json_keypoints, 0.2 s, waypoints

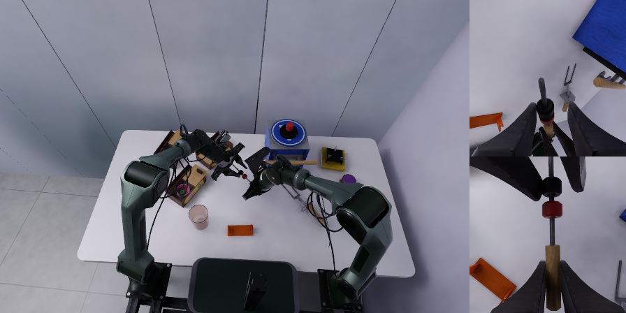R 303 -34 120, 23 23 -95, 69 -73 0, 14. L 369 26 130, -1 -65 -76, 58 -62 53, 35. Camera -146 17 981, 56 3 -83, 5 -100 0
{"right": {"points": [275.1, -61.5, 233.2, 291.7, -22.0, 119.9, 314.8, -46.4, 119.8]}, "left": {"points": [370.3, 104.9, 221.1, 384.7, 9.3, 144.9, 352.5, 43.7, 115.8]}}

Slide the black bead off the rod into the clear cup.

{"right": {"points": [275.2, -61.4, 233.2, 296.5, -26.8, 119.9, 310.3, -41.3, 119.8]}, "left": {"points": [369.0, 105.9, 214.3, 381.1, 11.9, 136.2, 350.6, 44.3, 109.7]}}
